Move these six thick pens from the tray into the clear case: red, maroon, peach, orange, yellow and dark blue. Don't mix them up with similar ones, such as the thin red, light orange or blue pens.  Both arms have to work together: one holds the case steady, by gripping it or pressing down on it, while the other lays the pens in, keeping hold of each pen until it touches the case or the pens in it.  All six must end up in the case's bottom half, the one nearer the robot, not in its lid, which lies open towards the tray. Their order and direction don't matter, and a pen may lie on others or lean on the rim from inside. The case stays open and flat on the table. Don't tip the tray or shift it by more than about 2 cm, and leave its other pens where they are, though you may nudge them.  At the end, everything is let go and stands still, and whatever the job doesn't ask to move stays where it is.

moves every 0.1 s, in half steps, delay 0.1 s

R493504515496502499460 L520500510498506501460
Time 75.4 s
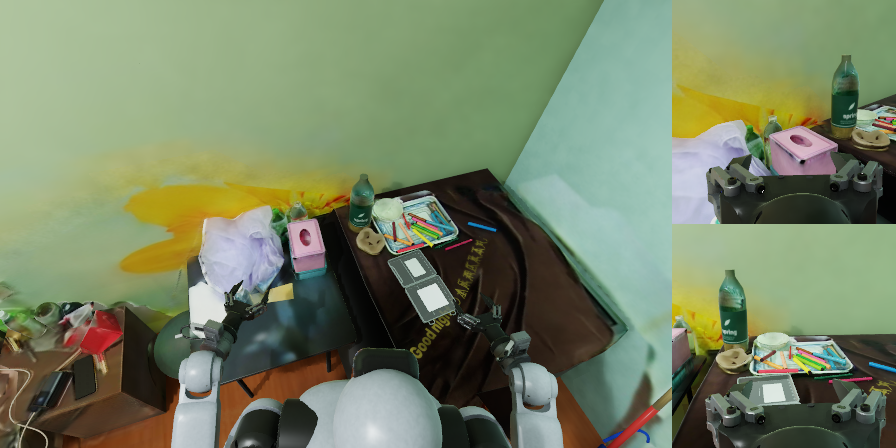C552 R599742374478528593597498524085e609751222 L437736381530524593595502469085e415749228

R488510532494504500460 L539500522497510503460
R470512555489502499460e566496562 L570504533495518504460e421470553
R465520569485504499463e608464579 L595510535493524504460e401454570
R458526582482504498474 L618524529490530508460
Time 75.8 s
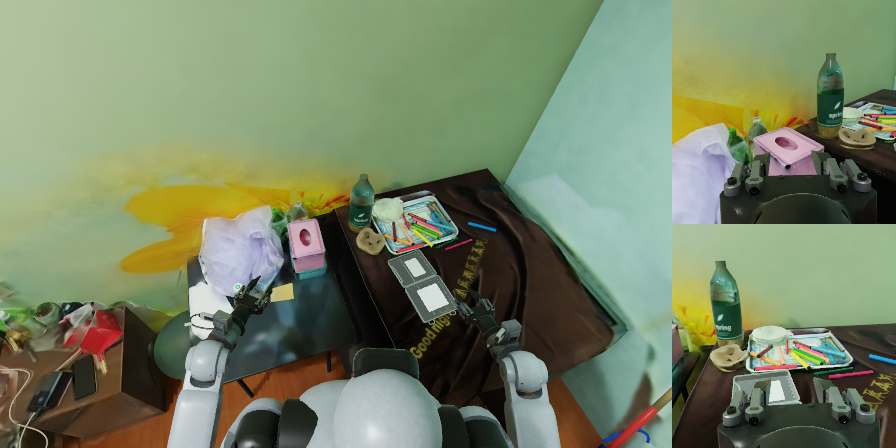C552 R595744384481534592598499520038e618748233 L449736386539527588591503459036e406746237

R455534590478506499486 L630528523490534508470
R454534594478506497500e610424661 L637530517490534508486e420450612
R456532593479506494500e577434668 L634534513490534508500e422438624
R460532594480508496500 L634540507491534510500
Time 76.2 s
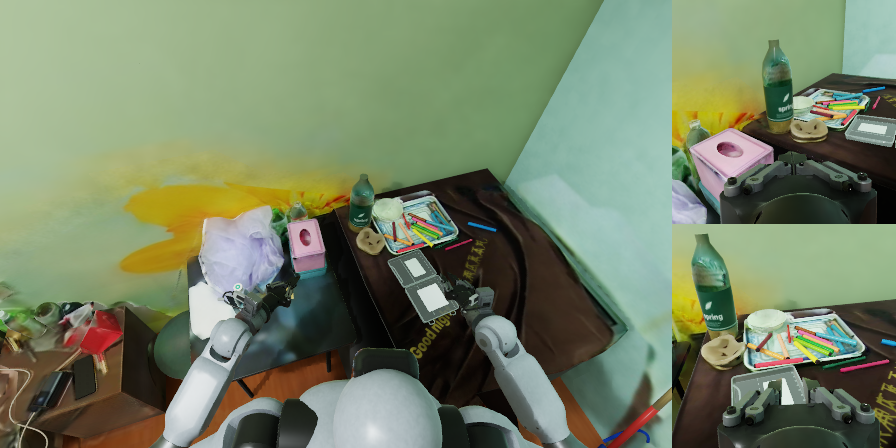C552 R585752404488550586599502513024e638736265 L480743390558537572577504436001e391739262

R459530596480508496500 L632538508491532510500
R458528599478508499500e497460664 L633536505490534508500e503500638
R460528600478508497500e484456656 L635534506490534508500e522510638
R462528600480508496500 L631540506491532510500
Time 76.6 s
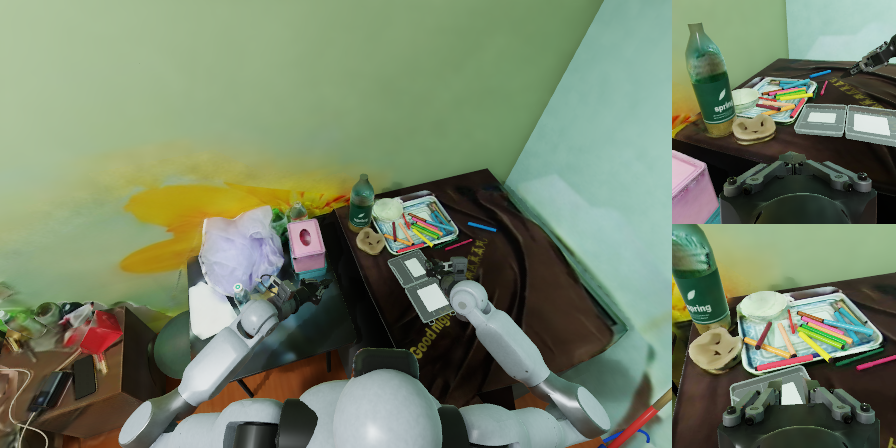C552 R578758421492562578600503508024e638730293 L503750391569544557562503422001e390736285

R462528598480508498500 L635536505490534508500
R464530599480510498500e447456628 L631540506490534508500e540470643
R469530600480510496500 L628542509491532510500
R468532598480510496500 L627546507494520506500
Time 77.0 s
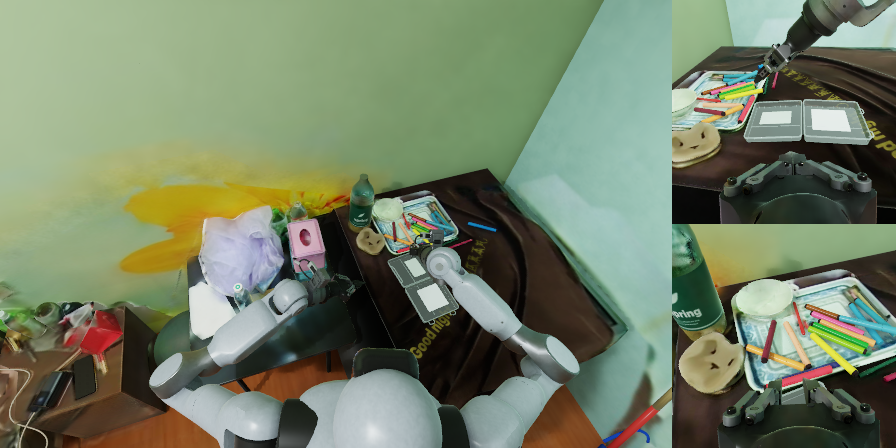C552 R568764440497573569600503502024e627722319 L530758391578551536541500409001e400737310

R470534597478512497500 L628546509499506503500
R472538596478512497500e410418607 L626554503
R477536599480512496500e397406601 L625558501e592524559
R491540585488508496500 L604566507e576510550
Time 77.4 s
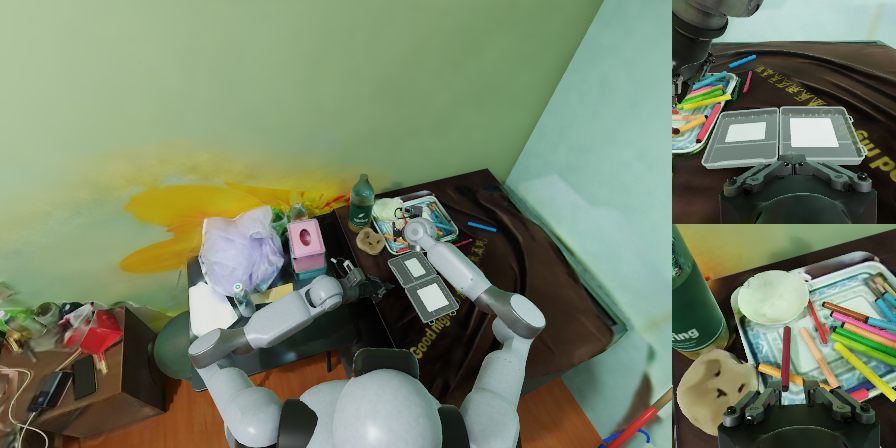C552 R558773461500583556600503495024e608711341 L559769392579551533539500408001e418741326

R497542573496506495500 L581572508
R507548540 L546566510
R503542520e473488514 L526554508
R509526508e492484507 L508534506e505488513
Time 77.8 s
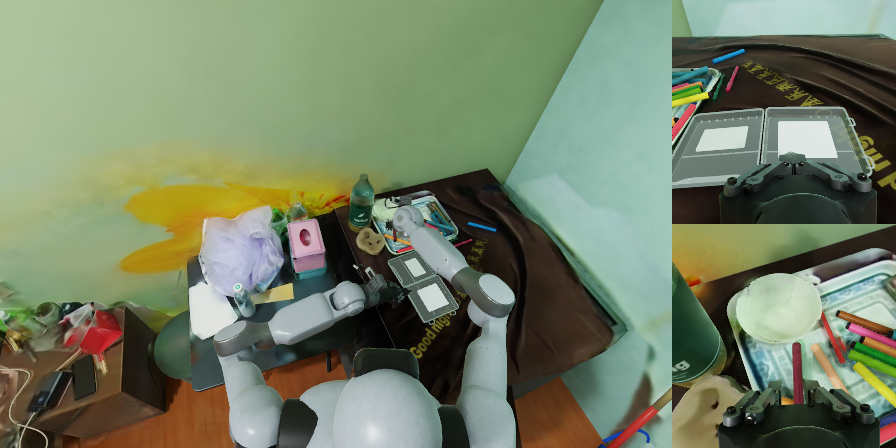C552 R557781468502584555600502493024e598707348 L568778394579552534539500408001e426743331

R510506503 L504516499e498484513
R501494504 L497502503
hold
hold
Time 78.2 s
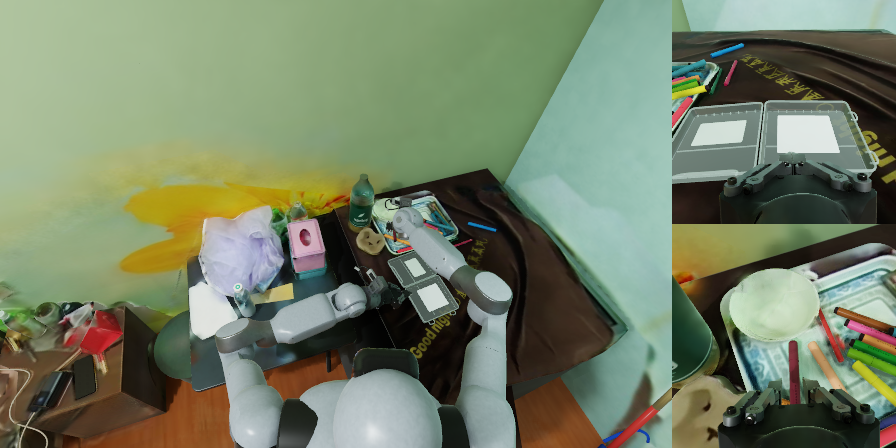C552 R558781469503584555600501493024e597705348 L568780394579552533539500408001e427742332

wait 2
R501506502 L501506502
R501512502 L503512501
R503514503 L504514501
R504518501e495484504 L506514498e500480517
R504518501e496480506 L505516496e498474520
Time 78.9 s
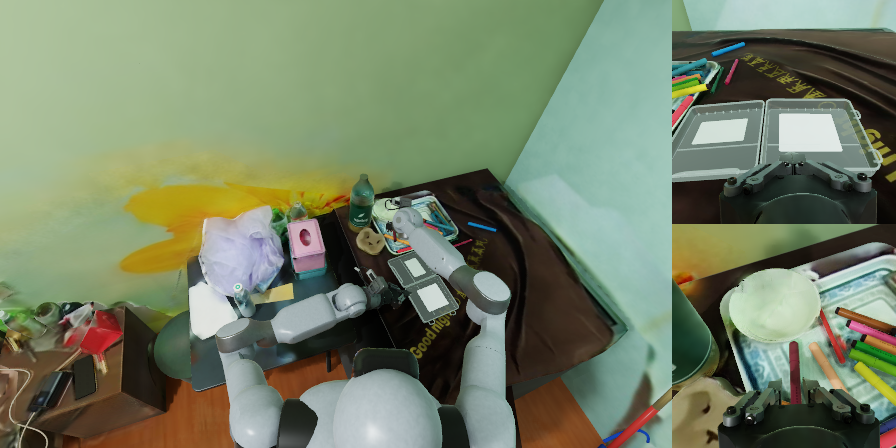C552 R558784469502584554600502493024e596705349 L569782394579552533539499408001e427741333

R510510503 L500514500
R504510505 L502514499
R504514505 L503514501
R503516503 L504514501e502486512
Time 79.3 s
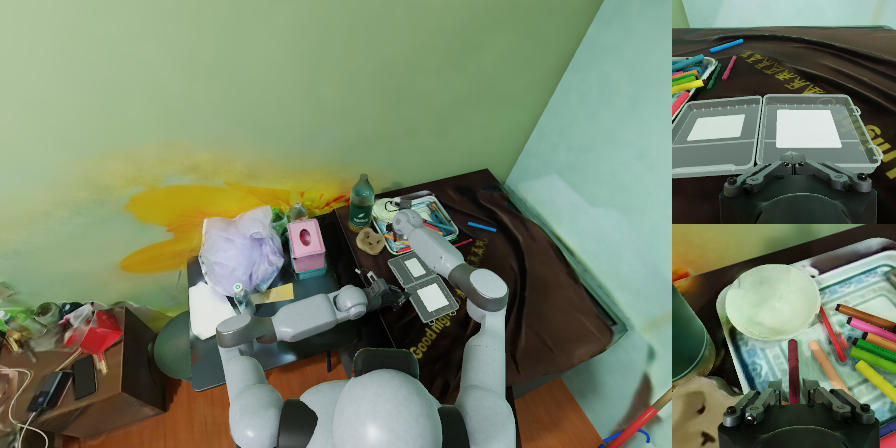C552 R558785470503584555600501493024e595703349 L570784394579552533539500408001e427738335

R504518501e493486504 L503514497e501482515
R503516501e491482505 L500510500
R508504504 L498510501
R507500502 L498510501
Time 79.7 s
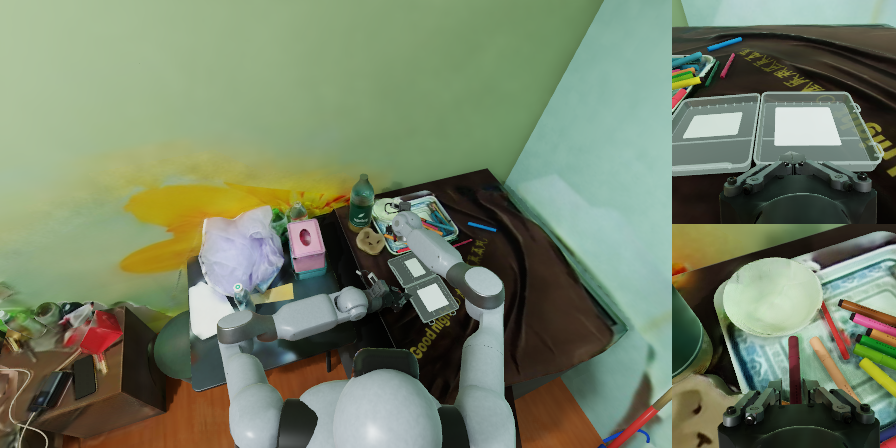C552 R559788470503584554600501493024e593702350 L570786394579552533539500408001e427737337

L500510500
L499512498e499486511
Re497482503 L501512496e500484513
Re497480503 L497514499
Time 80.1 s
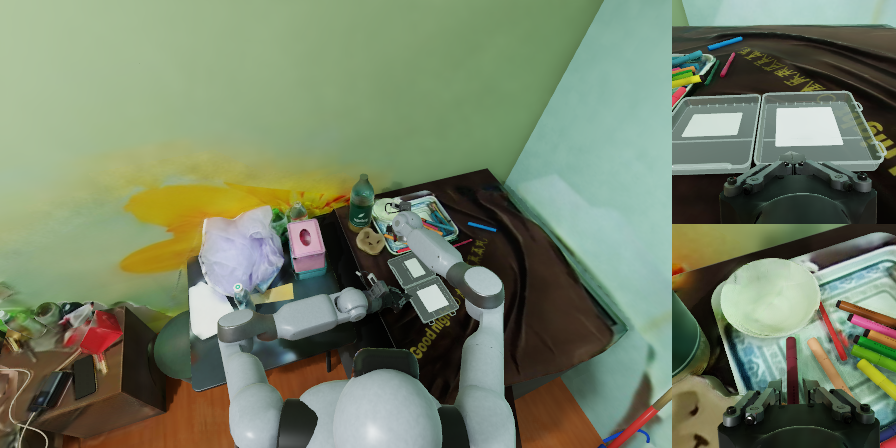C552 R559788470503584554600502493024e593701350 L570787394579551533539500408001e427736337

L496516499
L496518499499498503505
R500500500 L500500500500500500505
L500500500500500500505
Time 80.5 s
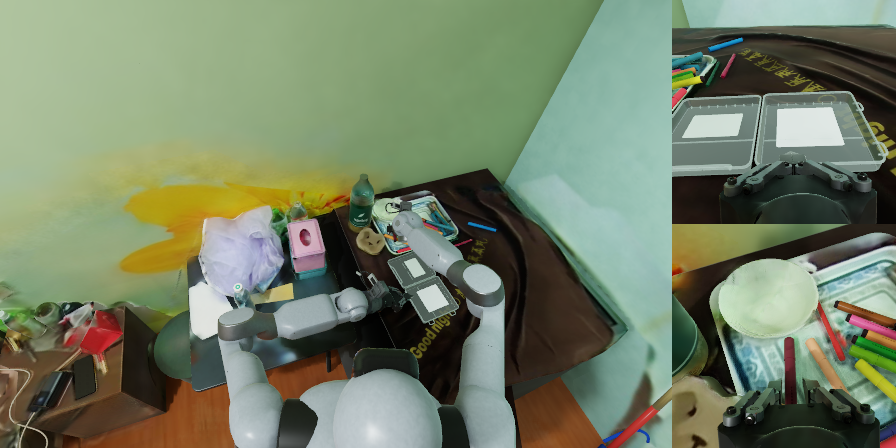C552 R560788470503584555600501493024e593699351 L571787394579551534539500408001e427735338

hold
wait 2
R500500500500500500484 L500504500
R498500501500500500484 L500506500
R498500501500500500490 L500508500
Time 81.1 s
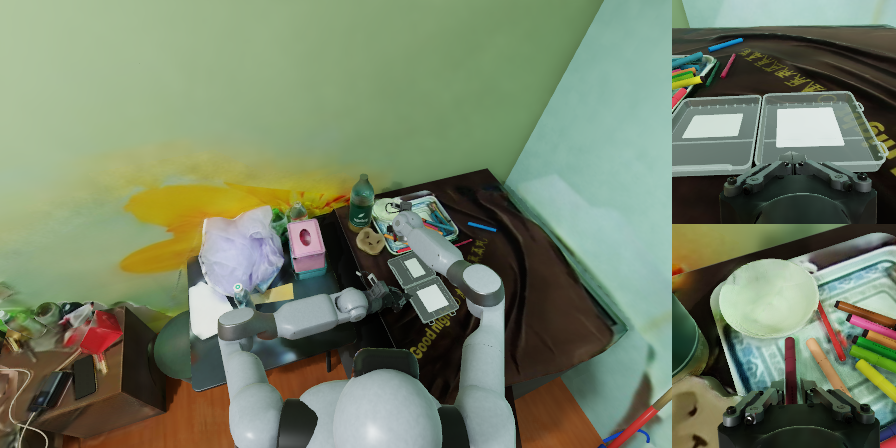C552 R559788470503584555600501493013e593699351 L571787395579551534539500408001e427735338

L499510498
R500490487 L499508496
R500480477e525468493 L499508496
R502462451503494501490e562452479 L499508496e501488508
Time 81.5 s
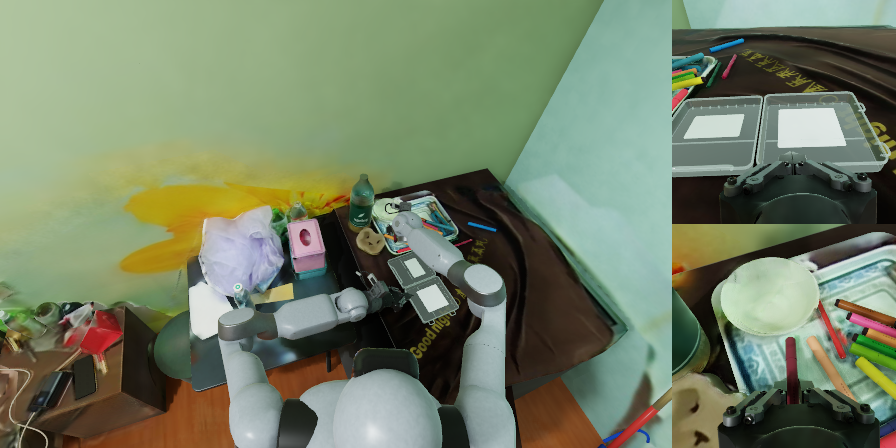C552 R559786468503584554600502493013e598696349 L571787395579551534539500408001e427735338

R510450431504488499490 L499508496e499486509
R526458404504482501504 L497508497
R532466390506476500500 L497508499
R548482382504476501490 L497508499
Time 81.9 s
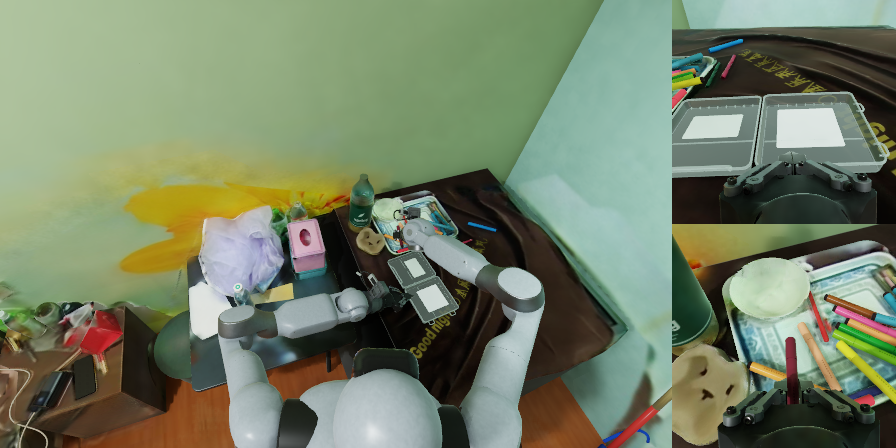C552 R565777452497581558600501503013e616688338 L571787395579550534539500408001e427733339

R551488383505476502490 L497508497
R558492387507476502504 L497508497
R563496388507476502500 L497508499
R561500388505476502490 L497508499
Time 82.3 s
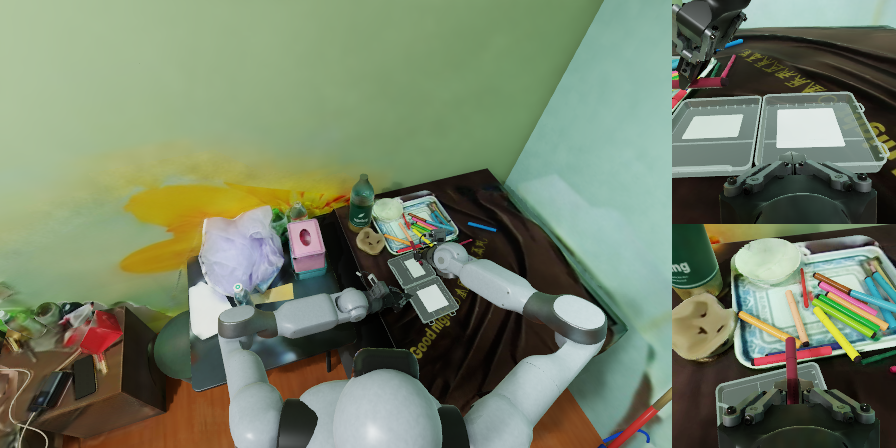C552 R578775430486578561598501521013e637685316 L571787395579550534539500408001e427733339

R565504389504476501490 L497508499
R568508390504478501504 L497508497e500490506
R569512392505478502500 L497508497e498488507
R557526413503488501490 L497508497
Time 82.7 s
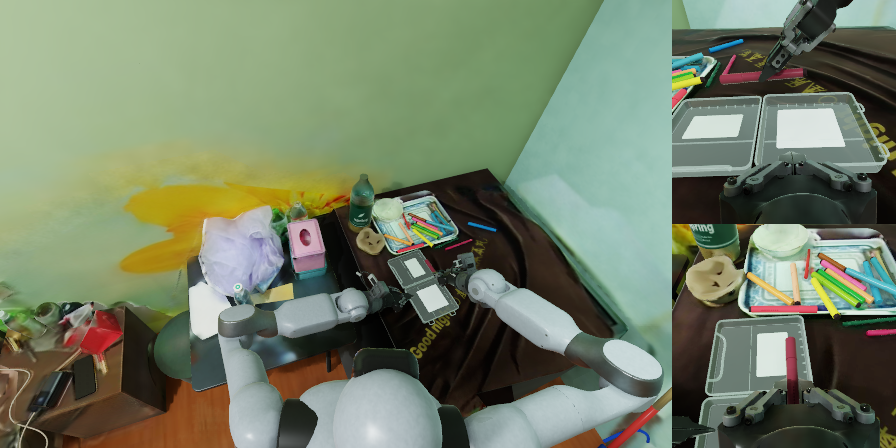C552 R592776408475576561593500538013e649686292 L571787395579550534539500408001e427732340

R545536434 L497508499
R517538463500498500504 L497508499
R507540483 L497508497
R501524496500500500490 L497508497
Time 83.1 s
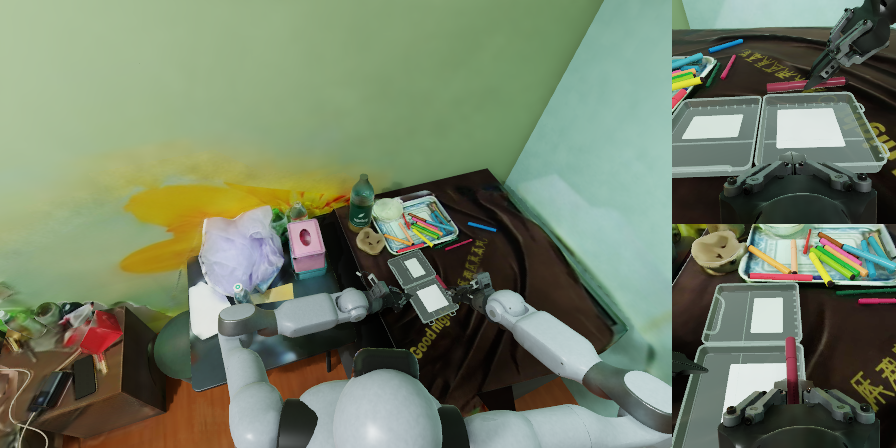C552 R597783400474575561592500539013e652688280 L571787395579550534539500408001e427732340

R501510497 L497508497
R504504499500500500504 L497508497
L497508497
R504502499500500500490 L497506499
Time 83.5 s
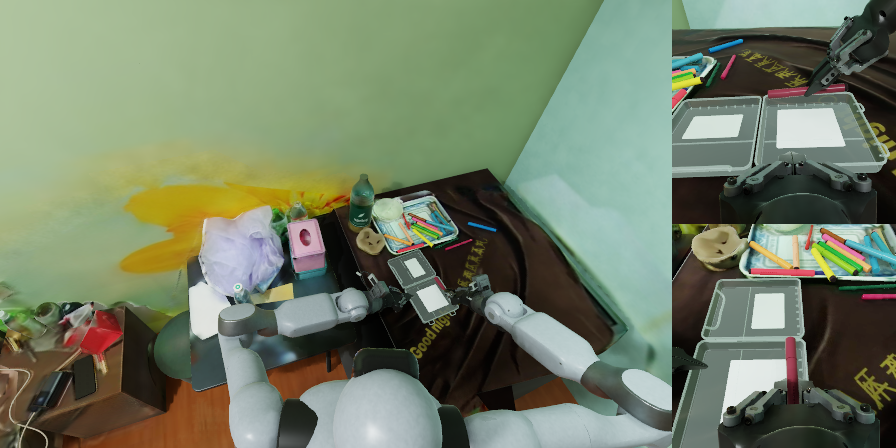C552 R597784400474575561592501539013e652688281 L571787395579550534539500408001e427732340

L497506499
R502502499500500500504 L497506497
R504502499 L497506497
R504502499500502500490 L497506499
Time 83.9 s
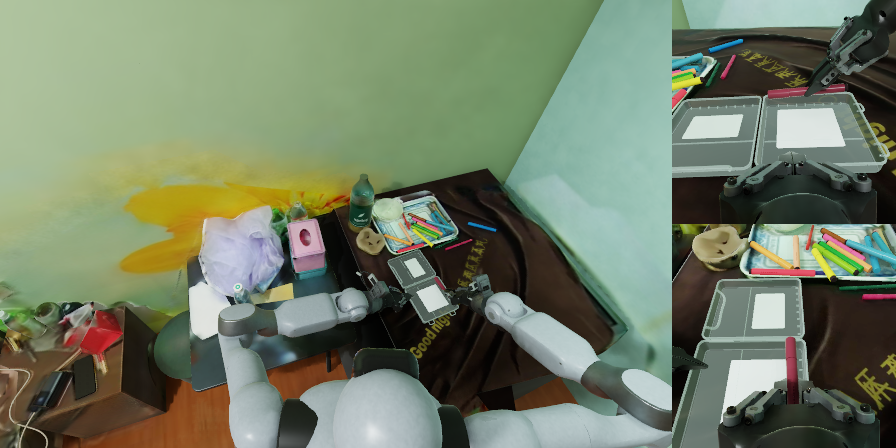C552 R597784400473575561592501540013e652688281 L571787395579550534539500408001e427732340

R504502499 L497506499
R501502497500500500504 L497506497
L497506497
R501502497500500500490 L497506499
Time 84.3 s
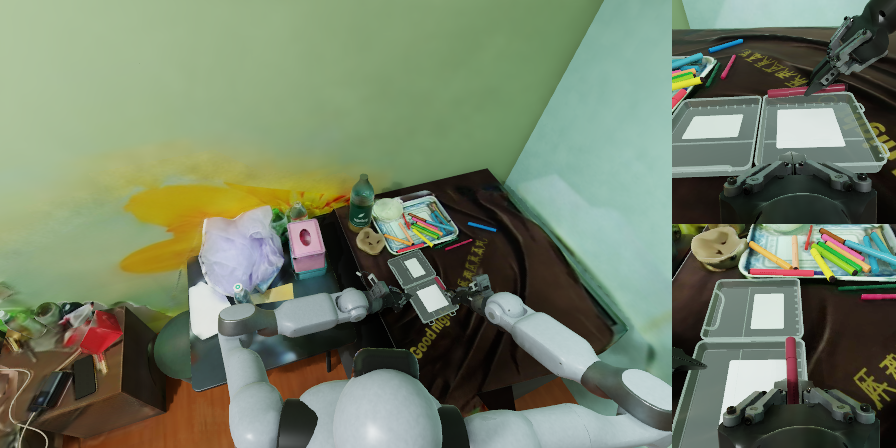C552 R597784400474575561592501539013e652688281 L571787395579550534539500408001e427732340

R502502499 L497506499
R502502499500500500504 L497506497
R502502499 L497506497
R502502499499500498490 L497506499
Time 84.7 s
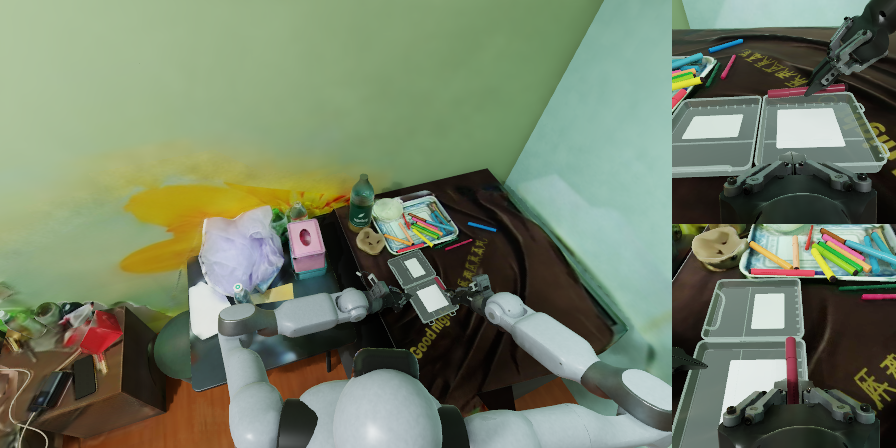C552 R597784400474575561592501539013e652688281 L571787395579550534539500408001e427732340

L497508499
R502502499500500500504 L497506497
L497506497
R500502500500500500490 L497506497
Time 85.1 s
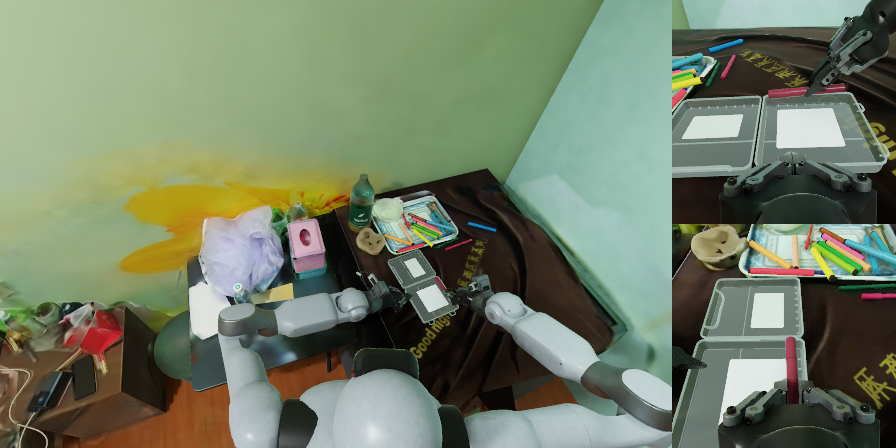C552 R597784400474575561592501539013e652688281 L571787395579550534539500408001e427732340

L497506499
R502502499500500500504 L497506499
R501510497 L497506499
R501520496499502498490 L497506499
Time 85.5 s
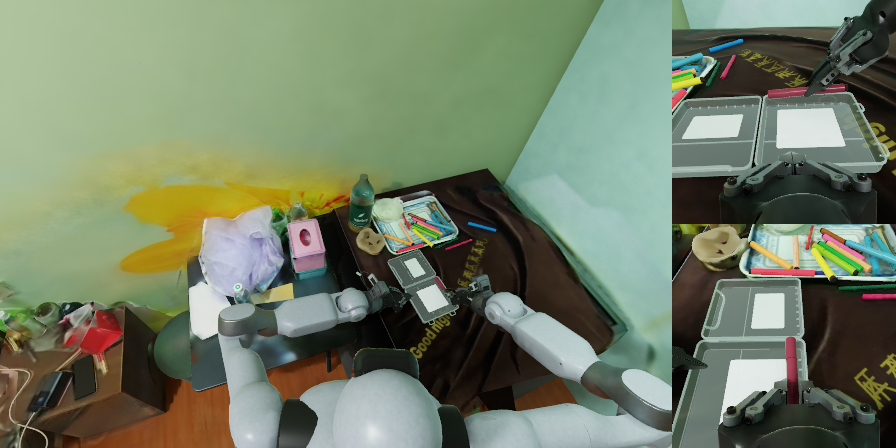C552 R597784400473575561592501539013e652688281 L571787395579550534539500408001e427732340

R502528493 L497506497
R496528493498500501504 L497506499
R499526496 L497506499
R502522499500500500490 L497506499
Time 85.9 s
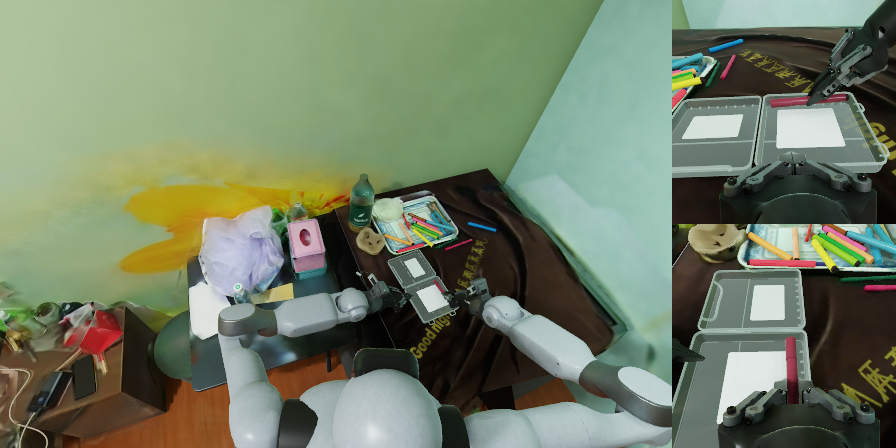C552 R597789399474575561592500539013e652688283 L571787395579550534539500408001e427732340

R502514499 L497506499
R501508497500500500504 L497506499
R499504498500500500490 L497506499
L497506499
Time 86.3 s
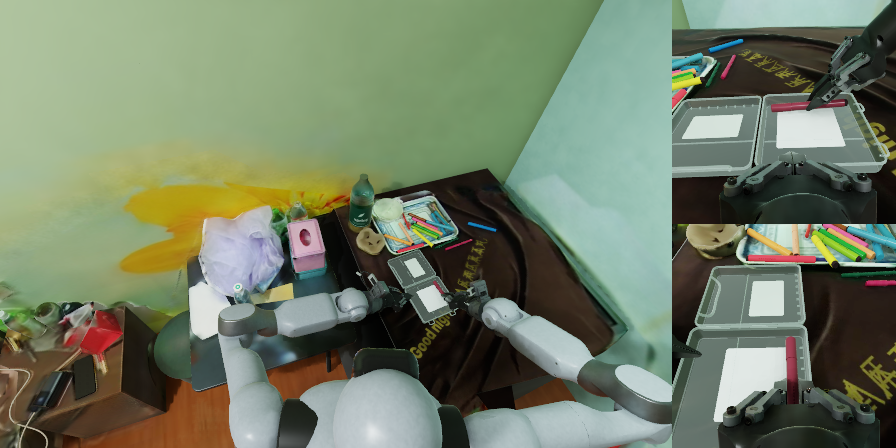C552 R597790399474575561592501539013e652689283 L571787395579550534539500408001e427732340

L497506499
L497506499
L497506499
L497506499
R502500499497500499514 L497508499
R502500499497500499505 L497508499
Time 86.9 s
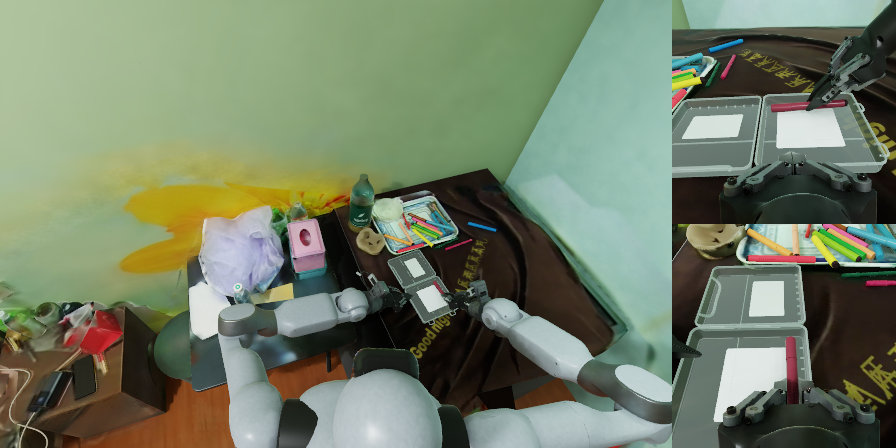C552 R597791398474575560592501539017e652688283 L571787395579550534539500408001e427732340

R499478503499494498500 L497508499
R500458506501490496500 L497510499
R496442525502476487500 L497510499
R485440537500462481500 L497510499
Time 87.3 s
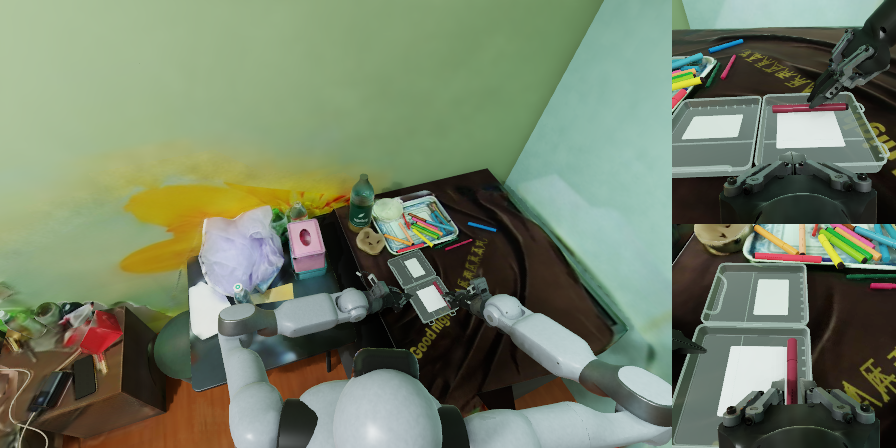C552 R595785399471579555586495552018e650686287 L571787395579550534539500408001e427732340

R478448565500454477500 L497508497
R474460579500450475500 L497508497
R470472584497448473500 L497508497
R475478587497448473500 L497510497
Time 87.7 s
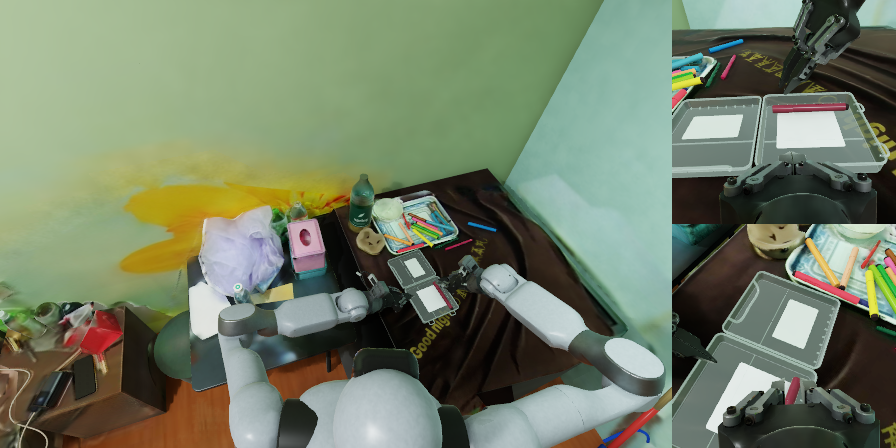C552 R589780410468584543562485577018e645681302 L571787395579550534539500408001e427732340

R475484587499448473500 L497510497
R479486586498450471500 L497508497
R476488584497450472500 L497508497
R475486587499448473500e402500603 L497508497
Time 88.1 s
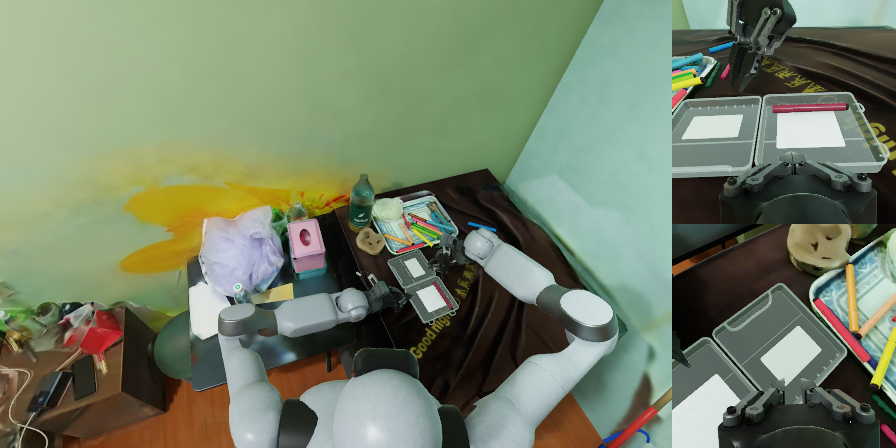C552 R581778428472592526518479596018e626676328 L571787395579550534539500408001e427732340

R477492586499448473500e395516595 L497510497
R474498583497450473500 L497510497
R474498579498456475500 L497508497e499492504
R482502570499462477500 L497508497e499492504
